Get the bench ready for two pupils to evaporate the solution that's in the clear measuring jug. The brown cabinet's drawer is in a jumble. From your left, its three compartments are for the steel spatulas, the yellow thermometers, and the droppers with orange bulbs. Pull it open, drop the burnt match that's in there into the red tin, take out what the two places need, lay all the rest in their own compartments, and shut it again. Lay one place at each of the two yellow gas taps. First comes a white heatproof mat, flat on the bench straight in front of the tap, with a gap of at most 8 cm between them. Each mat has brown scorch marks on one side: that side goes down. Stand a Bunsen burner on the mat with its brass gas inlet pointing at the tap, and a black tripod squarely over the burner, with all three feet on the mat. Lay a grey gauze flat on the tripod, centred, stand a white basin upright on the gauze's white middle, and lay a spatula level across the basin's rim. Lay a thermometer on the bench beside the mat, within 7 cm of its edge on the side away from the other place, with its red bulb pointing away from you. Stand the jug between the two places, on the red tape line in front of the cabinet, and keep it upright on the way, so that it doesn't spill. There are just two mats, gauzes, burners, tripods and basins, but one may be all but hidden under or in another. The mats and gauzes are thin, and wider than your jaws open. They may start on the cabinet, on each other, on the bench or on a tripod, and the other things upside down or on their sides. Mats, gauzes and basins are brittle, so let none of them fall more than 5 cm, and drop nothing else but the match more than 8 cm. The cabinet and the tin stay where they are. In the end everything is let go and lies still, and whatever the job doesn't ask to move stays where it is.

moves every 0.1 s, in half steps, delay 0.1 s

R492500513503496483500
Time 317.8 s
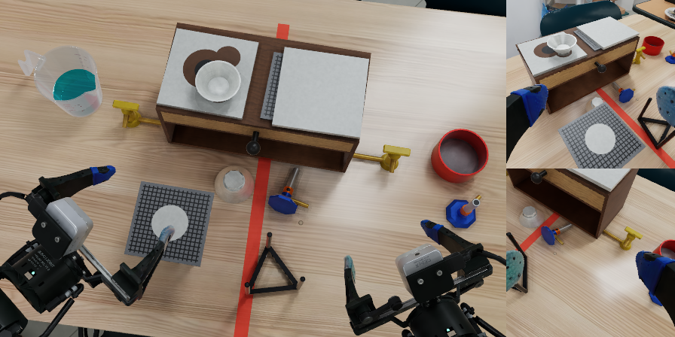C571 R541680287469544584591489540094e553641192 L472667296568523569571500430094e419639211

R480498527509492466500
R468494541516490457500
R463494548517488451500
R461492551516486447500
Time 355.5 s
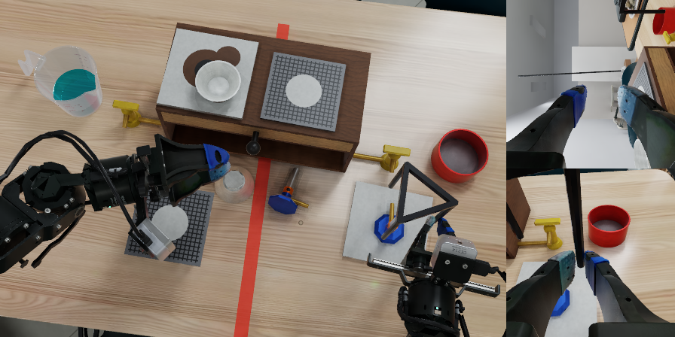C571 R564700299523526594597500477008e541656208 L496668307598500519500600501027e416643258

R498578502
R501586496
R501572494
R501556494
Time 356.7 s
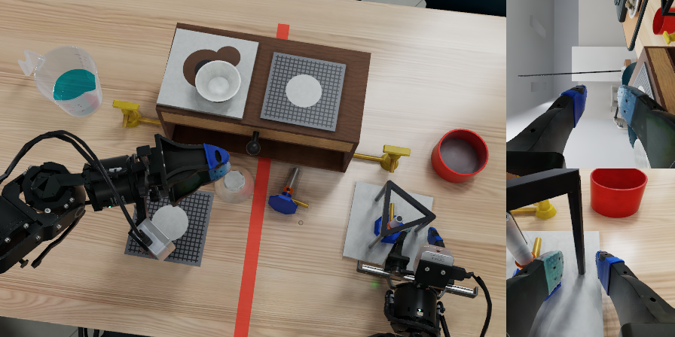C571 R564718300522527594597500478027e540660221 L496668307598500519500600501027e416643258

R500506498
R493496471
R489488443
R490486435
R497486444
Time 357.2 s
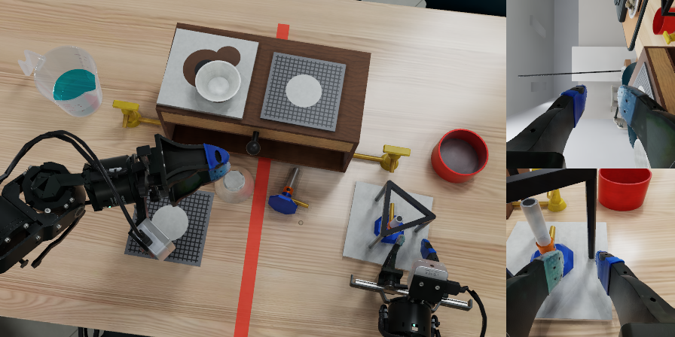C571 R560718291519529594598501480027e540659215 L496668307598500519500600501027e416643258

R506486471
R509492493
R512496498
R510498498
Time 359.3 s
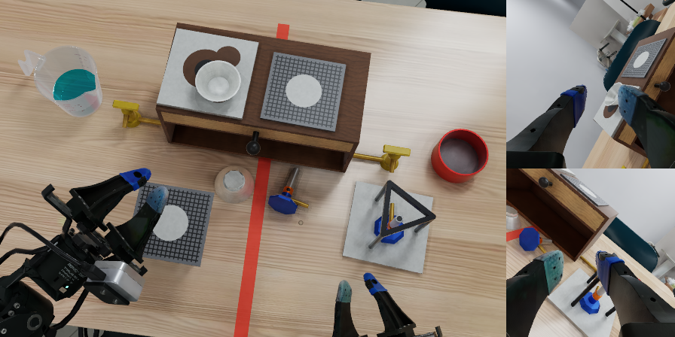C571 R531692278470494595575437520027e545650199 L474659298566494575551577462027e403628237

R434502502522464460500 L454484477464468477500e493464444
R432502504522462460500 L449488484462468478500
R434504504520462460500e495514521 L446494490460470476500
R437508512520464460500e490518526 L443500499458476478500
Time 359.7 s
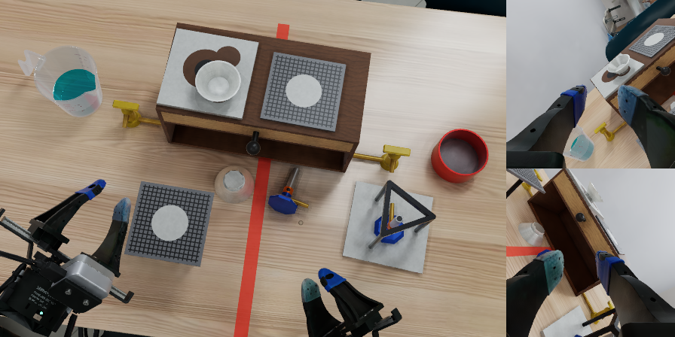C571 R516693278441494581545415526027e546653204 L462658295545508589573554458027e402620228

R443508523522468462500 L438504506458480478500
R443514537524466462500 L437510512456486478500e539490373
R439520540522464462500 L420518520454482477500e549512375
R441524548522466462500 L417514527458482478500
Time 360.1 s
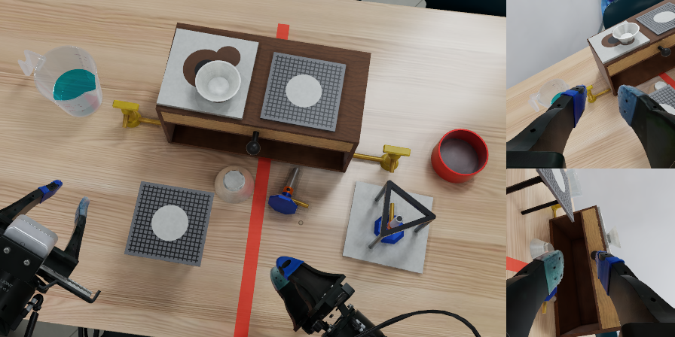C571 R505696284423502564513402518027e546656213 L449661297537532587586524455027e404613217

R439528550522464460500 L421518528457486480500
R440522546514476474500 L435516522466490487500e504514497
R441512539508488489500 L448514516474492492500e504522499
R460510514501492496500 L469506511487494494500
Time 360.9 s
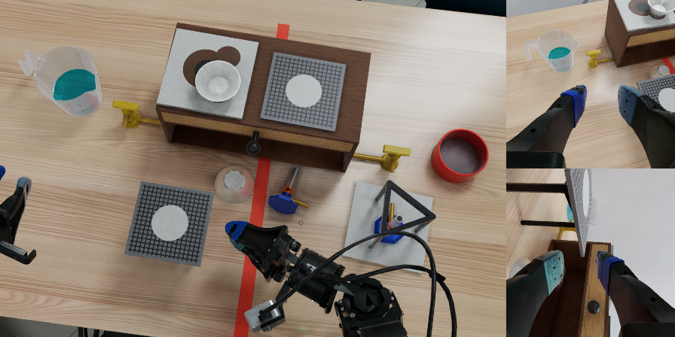C571 R492700294414511549490401506027e542660227 L435664302535551579591500459027e407616212

R498504498
hold
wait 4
R474502512
R449506526
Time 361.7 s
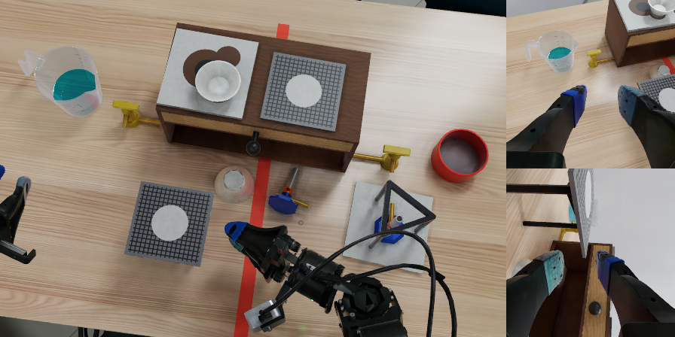C571 R491702294414513549489401507027e541660229 L435664302535551579591500459027e407616212

R444502529
R455504525e488500538
R478504514500502500473e502498524
R492500501500500500473
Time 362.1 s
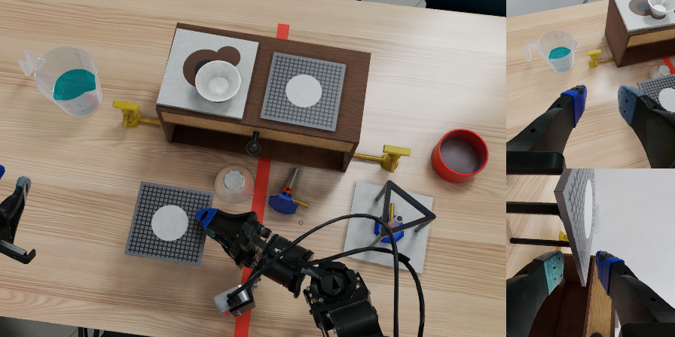C571 R481702299413512549489401506013e538660234 L435664302535551579591500459027e407616212

R502500500500500502487
R504506497
R502508498
R501508496
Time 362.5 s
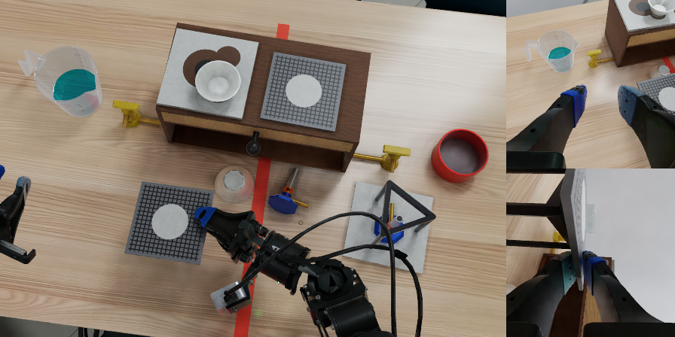C571 R481701300414510550492400505004e539660234 L435664302535551579591500459027e407616212

R501482496
R502456498
R502462498
R499474504505502503497e516496498
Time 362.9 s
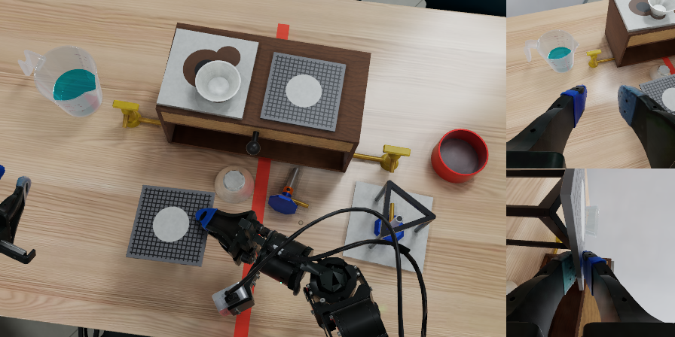C571 R482698299413514548489401508004e541660232 L435664302535551579591500459027e407616212

R499488504e513496504
R498492500
R497486509505500505497
R499486508503502506497
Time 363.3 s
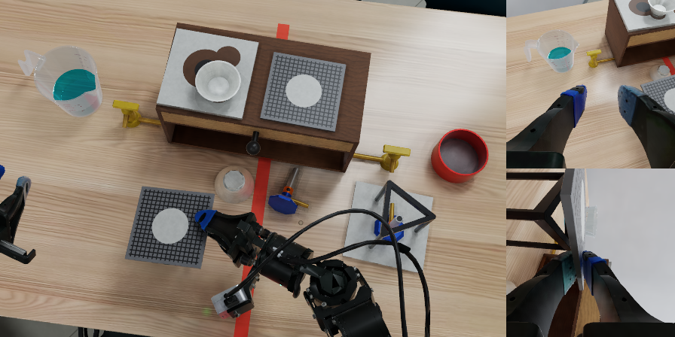C571 R482697298414514548488401507004e543660231 L435664302535551579591500459027e407616212

R499490506
R498496500
hold
hold
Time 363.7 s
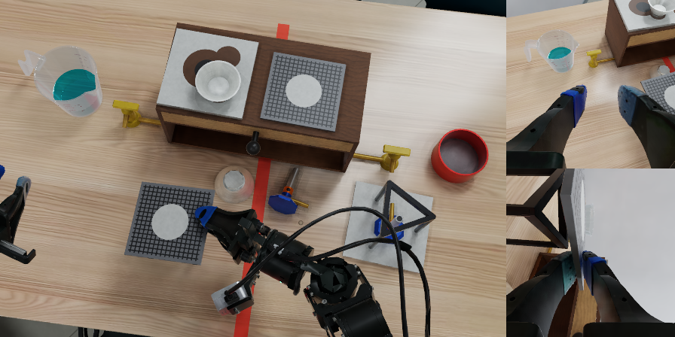C571 R482697299414513549490401507004e544659229 L435664302535551579591500459027e407616212

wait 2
R530486499500516498497
R562474496500534498497
R595472487499546496497
R607468487499554496497e552466417
R612474489499556496497e544464429
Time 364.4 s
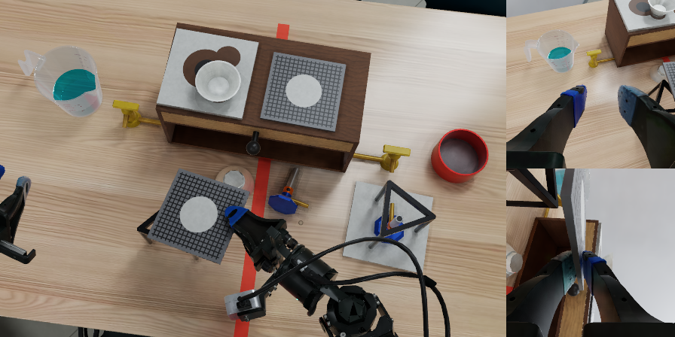C571 R499690299435514574491401510004e549656217 L435664302535551579591500459027e407616212

R607486484499554496497
R607496484499556496497
R611498487499556494497
R612498489499556494497
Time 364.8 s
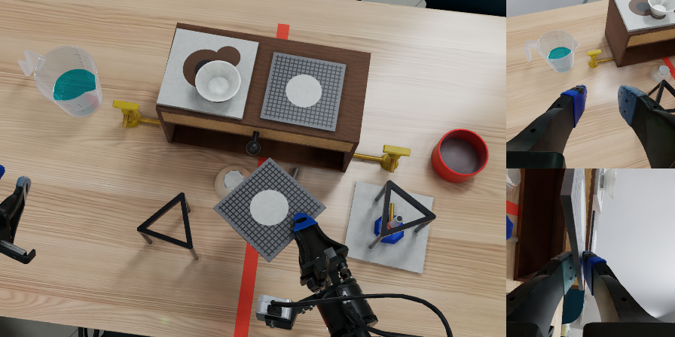C571 R521689296470517594494401515004e552651205 L435664302535551579591500459027e407616212

R612498489499556496497e498486472
R611498487499556496497e495490481
R609498485501556496497
R609500487501556496497
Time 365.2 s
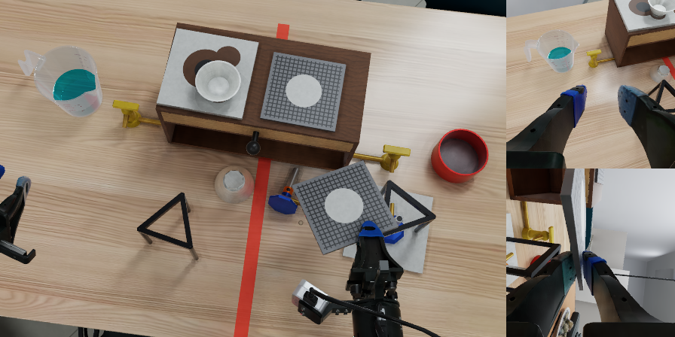C571 R545689293511517598497402518004e550649200 L435664302535551579591500459027e407616212

R601504486500552498497
R563518490498532498497
R522528497500510498497
R504520501e506506513
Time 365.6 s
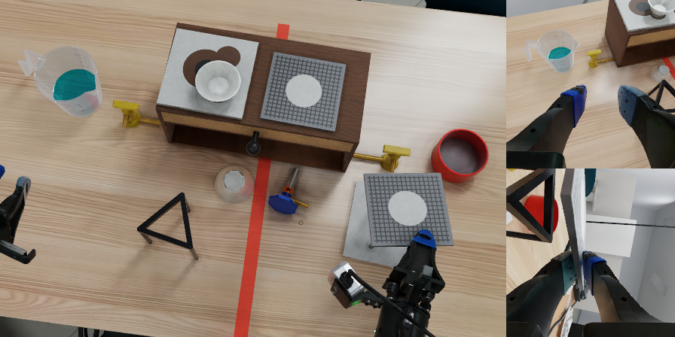C571 R558692291535517592501402518004e547650200 L435664302535551579591500459027e407616212

R502506502e509500509
hold
hold
hold
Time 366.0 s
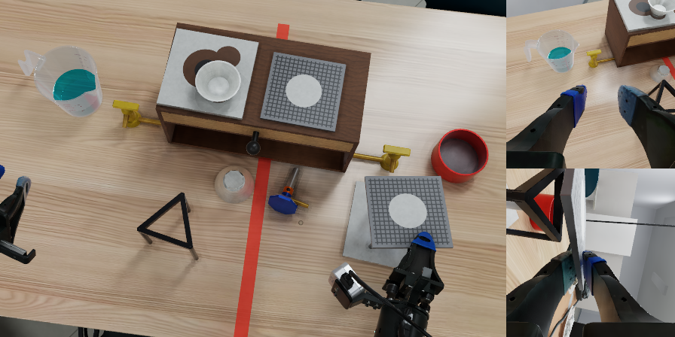C571 R558693291534517592500402518004e547651201 L435664302535551579591500459027e407616212

R497502509
R497508517498500498497
R498516512
R497522505
R496522499
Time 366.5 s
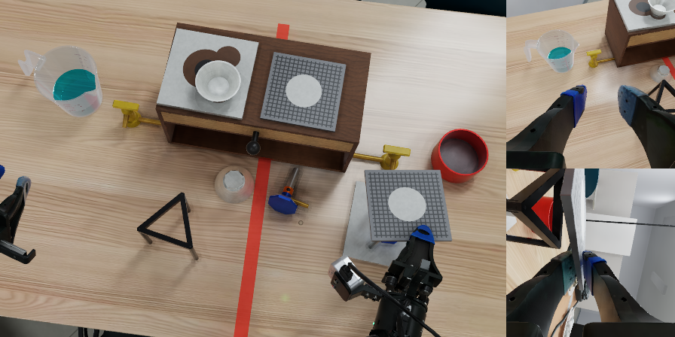C571 R558695293535517592500402519004e546652203 L435664302535551579591500459027e407616212

R496516501
R496510501500498498514
R496504503502498500506e507500507
R496502501e509500505
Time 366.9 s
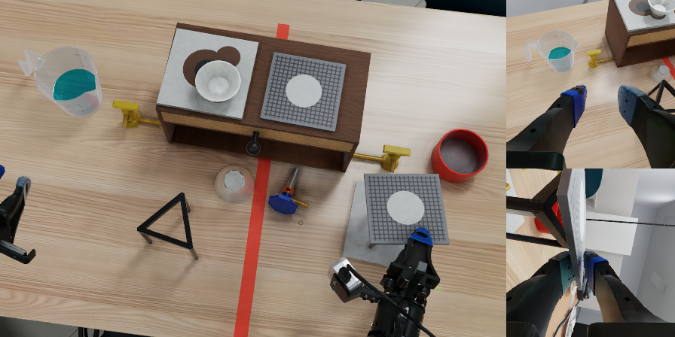C571 R558697294535517592500402518012e546653205 L435664302535551579591500459027e407616212

hold
hold
hold
hold
R500516498498500498513
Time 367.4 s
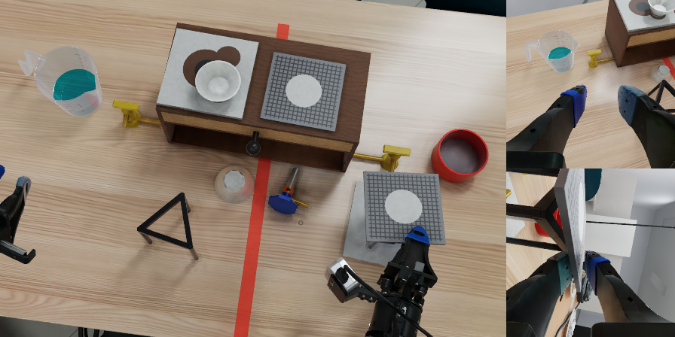C571 R557697294534516593500402518009e546653205 L435664302535551579591500459027e407616212

R499528496498500498513
R489520471500500500507
R478506447
R474492437
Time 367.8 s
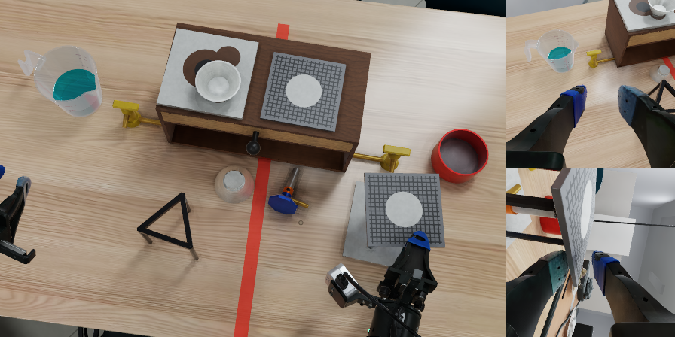C571 R557700289535516592498402518021e546653204 L435664302535551579591500459027e407616212

R473476443
R484478472
R496492490
hold
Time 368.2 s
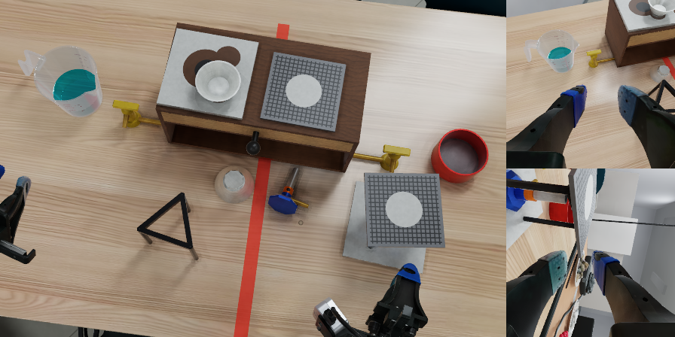C571 R553697281535517592500402518021e545649197 L435664302535551579591500459027e407616212

hold
hold
R480470501494500513507
R460442502488500524507
R438414506485498537513
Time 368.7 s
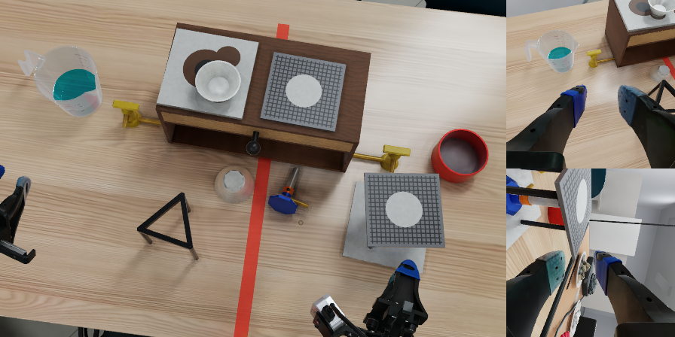C571 R550692282533524591507403523027e546647195 L435664302535551579591500459027e407616212

R426400507482498543510
R420412522481498547513
R416432535480498552509
R419458553480500552511
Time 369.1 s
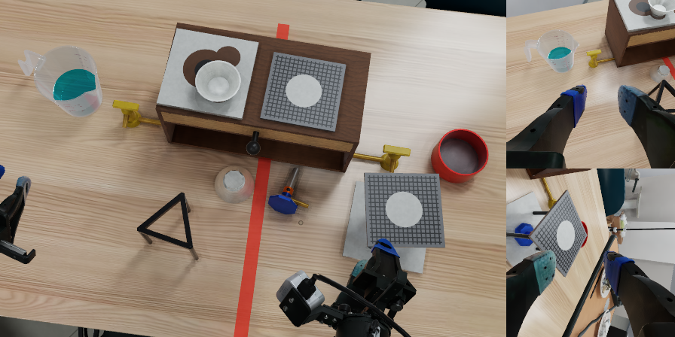C571 R535678285521549585537416539044e543645193 L435664302535551579591500459027e407616212

R421474567484500551508
R422488571481500549510
R422492571479500550506
R427494576479500550511e443540616
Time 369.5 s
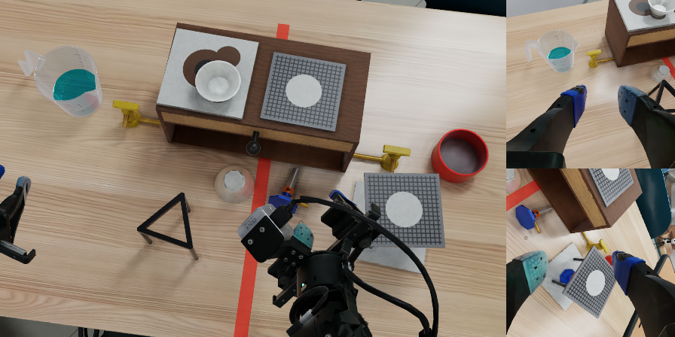C571 R518675298499565576564442551056e530657209 L435664302535551579591500459027e407616212

R430498582477500550509e458526624
R436498597479500546513
R436498607479500548509
R442500610478500544514
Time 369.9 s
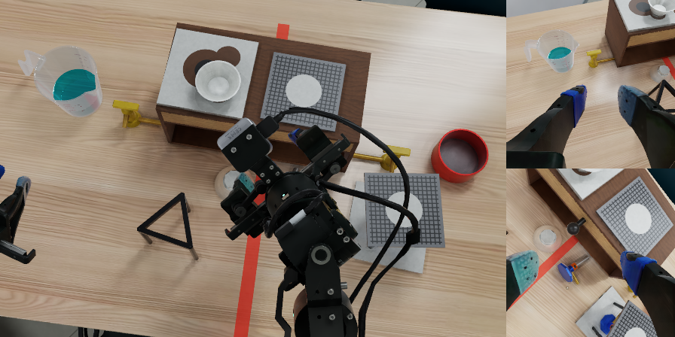C571 R502674317473571565578478558072e522660234 L435664302535551579591500459027e407616212

R449504613478500542510
R461518585484500527507
R472532557491502509500
R483526523e514490524
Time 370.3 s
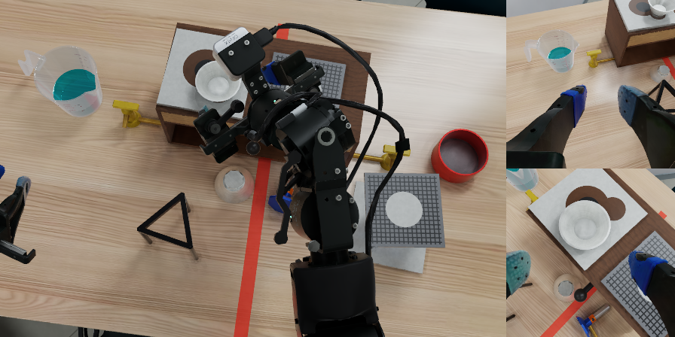C571 R495677335459571558581500558083e524656252 L435664302535551579591500459027e407616212

R490512504e511496508
hold
hold
hold
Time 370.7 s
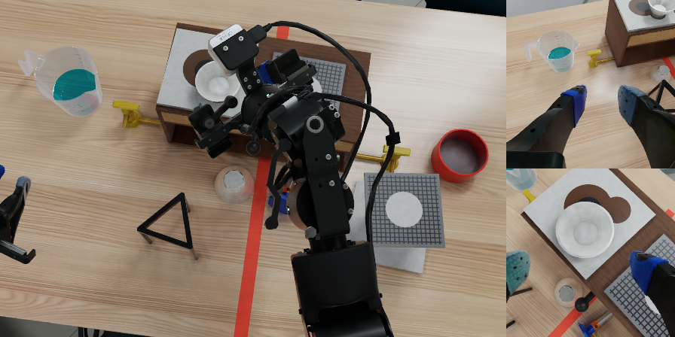C571 R493678335459571556581500559083e526654255 L435664302535551579591500459027e407616212

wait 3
R489518520
R481536537500498502500
R479542534
R480538525e511478533
R486522512500500498460e511486521
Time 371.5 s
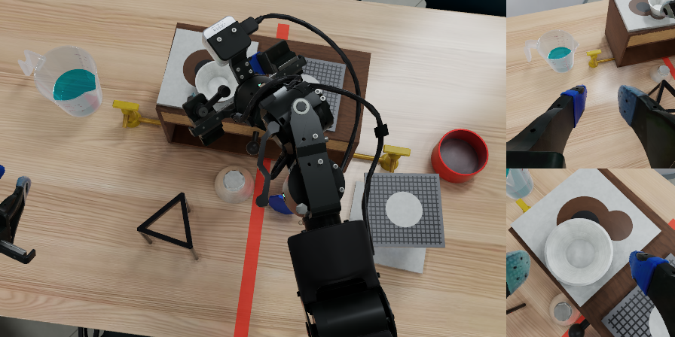C571 R489684342457570557580502559083e526651259 L435664302535551579591500459027e407616212

R501512504499500496460
R502504500500500498460
R502504498498500500460
R500504498498500500460
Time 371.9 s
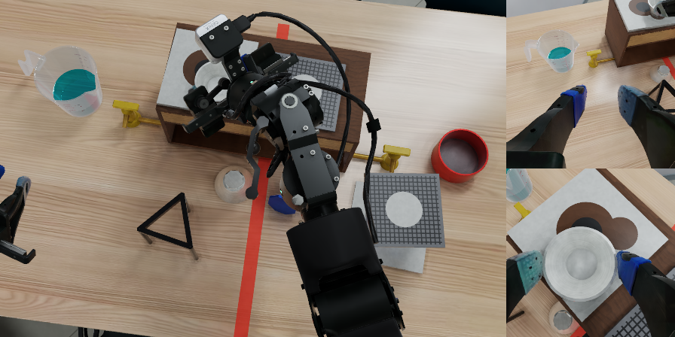C571 R489685343457570557581501559061e527650261 L435664302535551579591500459027e407616212

R502504498500500498460
R502482498
R500456500
R498446502
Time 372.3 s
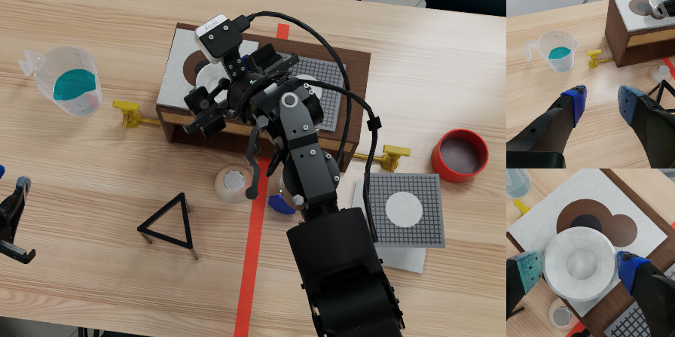C571 R489683342459572555580500560061e528650262 L435664302535551579591500459027e407616212

R499444504e523488515
R499464504e524490512
R503486506
hold
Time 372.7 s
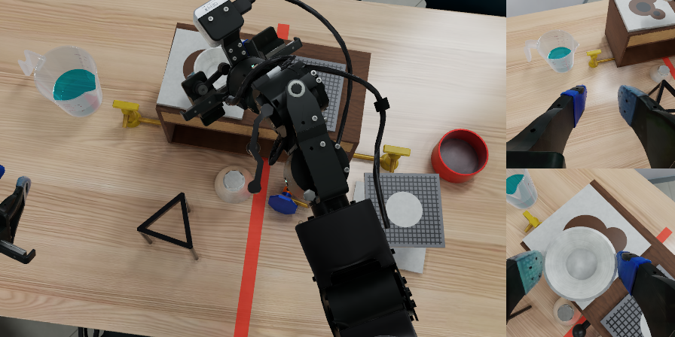C571 R489676343458571557581500559061e530649263 L435664302535551579591500459027e407616212

hold
hold
R529504479497508507490
R561508460496514511490
R594516443494522513490
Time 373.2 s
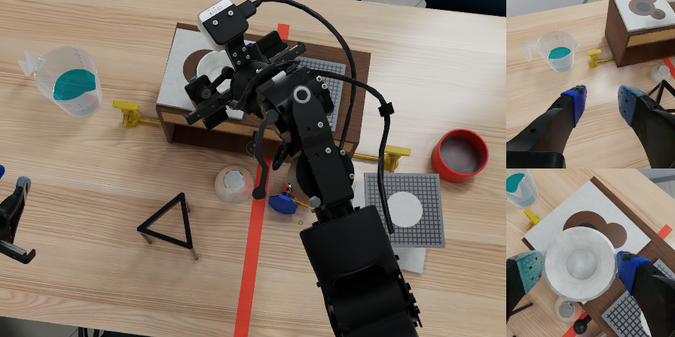C571 R494677339458571557583504556061e534651258 L435664302535551579591500459027e407616212

R607512435494526515490e570530418
R611510432498526510490e574522414
R613510432500522502490
R609510431502516500490
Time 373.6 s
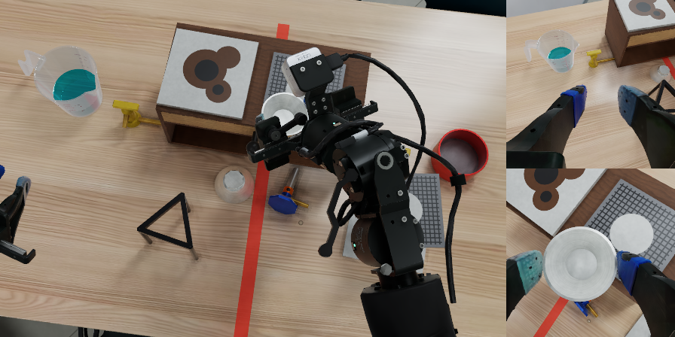C571 R516681325464570561591511541061e547656241 L435664302535551579591500459027e407616212

R611512432502514498490
R613512432503508493490
R611510432504504489490
R607512433506500487490
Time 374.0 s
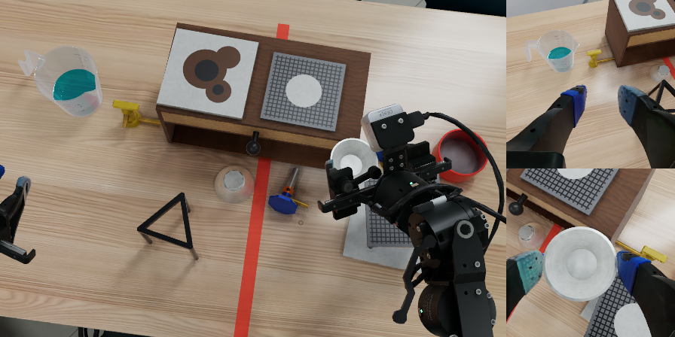C571 R539684310471571564594507535061e557653224 L435664302535551579591500459027e407616212

R601514436506496487490
R563522460503498493490
R526530488
R504518499
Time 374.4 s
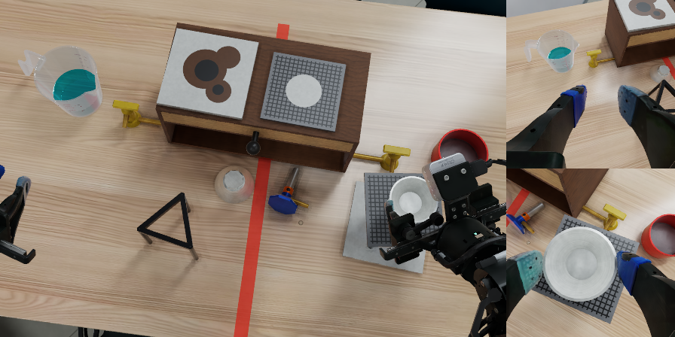C571 R553688302474570566593501536061e562648214 L435664302535551579591500459027e407616212

R496506499
hold
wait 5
R499516504
R499534508
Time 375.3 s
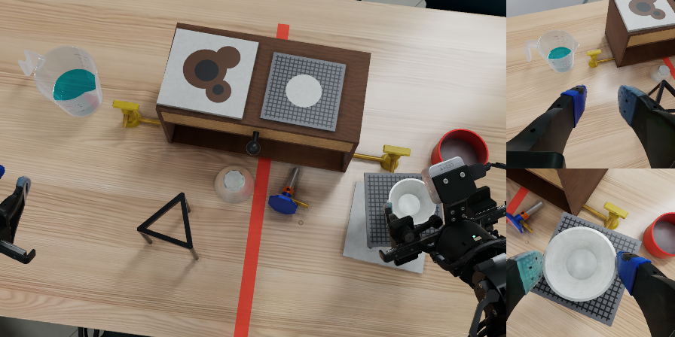C571 R553690302473570567593501536061e561649214 L435664302535551579591500459027e407616212

R499536504
R498524502
R500510502498500500524e509494505
R500504500498500500524e510494502
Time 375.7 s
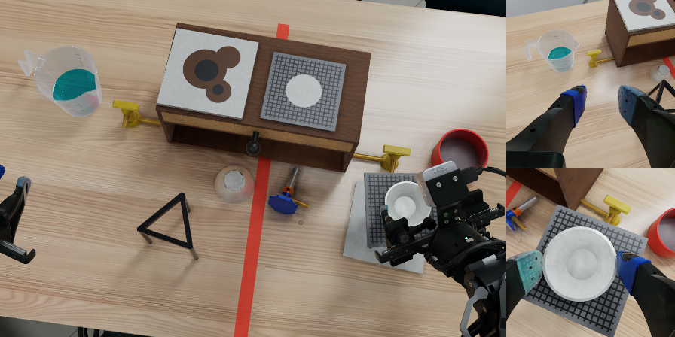C571 R552695303473570566593502537065e560650215 L435664302535551579591500459027e407616212

R502504498498500498519
hold
hold
hold
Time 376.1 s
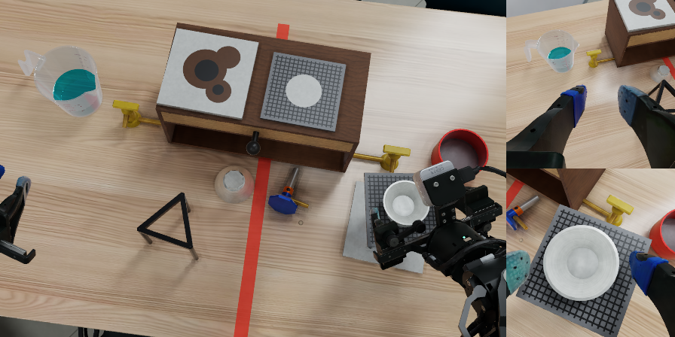C571 R552695303473570566593502537083e561649215 L435664302535551579591500459027e407616212

hold
R509480482
R517460463
R522456458
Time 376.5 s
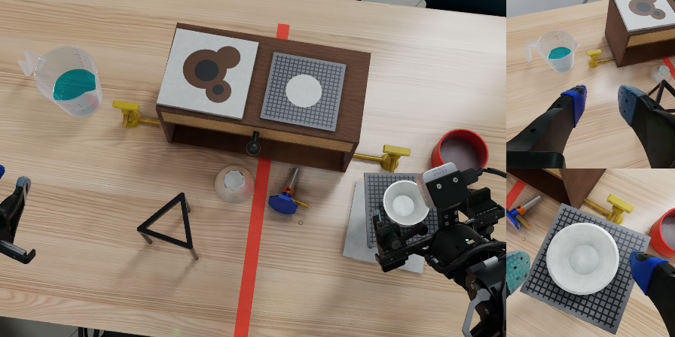C571 R553692299472570566593502537083e563647213 L435664302535551579591500459027e407616212

R519460463
R511476478e517472477
R505490493e511484492
hold
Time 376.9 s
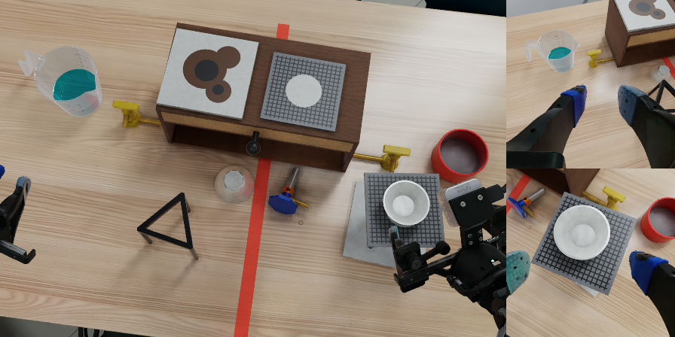C571 R556686295474571566593501536083e565642207 L435664302535551579591500459027e407616212

hold
hold
R473504508506492489500
R446510518512484476500
R412514530517476467500
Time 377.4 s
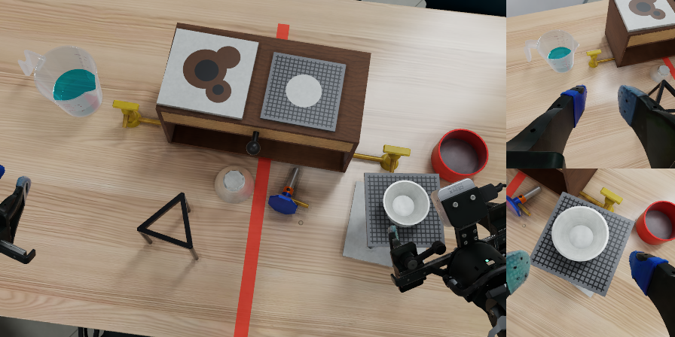C571 R552688296477571567591491541083e564644208 L435664302535551579591500459027e407616212

R401510538522472462500
R393510539522468462500
R396512536522468460500
R396514536522470460500
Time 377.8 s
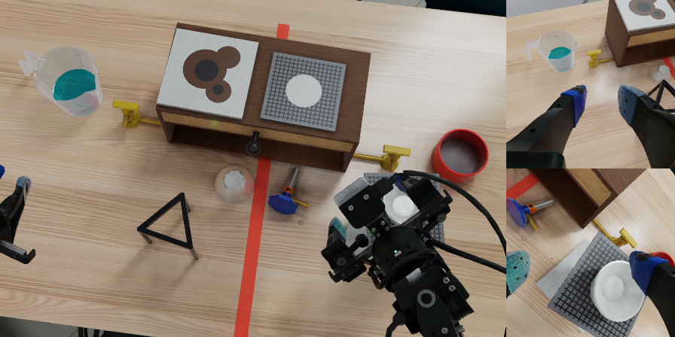C571 R533690304484565574572457554083e558651215 L435664302535551579591500459027e407616212

R396516536520470460500
R398518536520470460500
R400518536522472458500
R400520534520472458500
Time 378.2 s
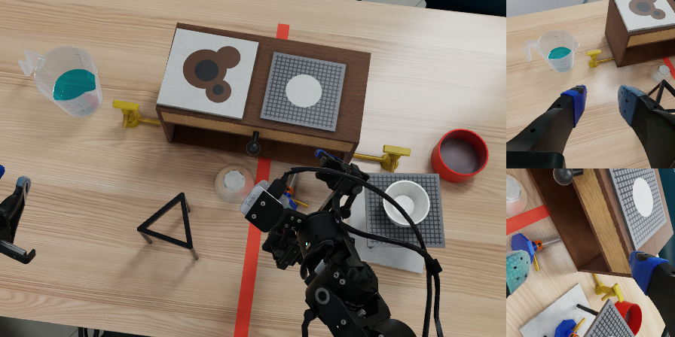C571 R513693312487557581542429557083e550657225 L435664302535551579591500459027e407616212

R400518536520470458500
R405516537520470457505
R404518535520472457505
R421514528517478465500
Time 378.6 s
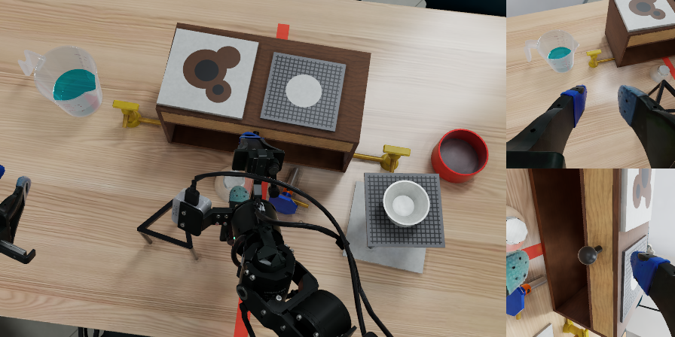C571 R493696319486549586506414550087e540660236 L435664302535551579591500459027e407616212

R441512521512482474500
R474508512506492485500
R491502505
hold
